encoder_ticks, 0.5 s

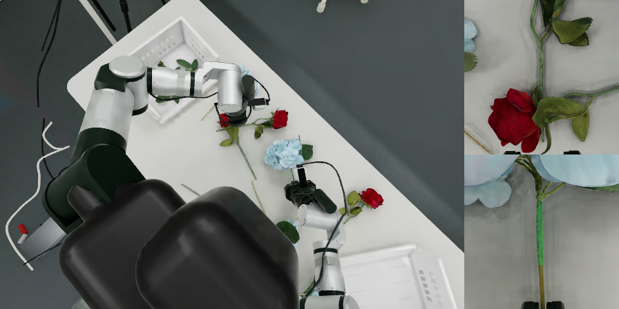R joints -44 -37 51 -72 -56 36 -113, 380 -104 42, 28 41 -87, 84 -55 0, 3. L joints -55 57 -49 -90 62 71 80, 384 234 157, 9 -7 -99, -55 -83 1, 24. Camera 153 20 1056, 13 13 -98, 72 -69 0
1546,1630,2630,1230,1406,2457,762,3,1424,2697,1485,1020,2756,2856,2961,24

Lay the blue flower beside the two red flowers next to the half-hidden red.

1568,1576,2577,1079,1455,2557,839,0,1424,2697,1485,1020,2756,2856,2961,24
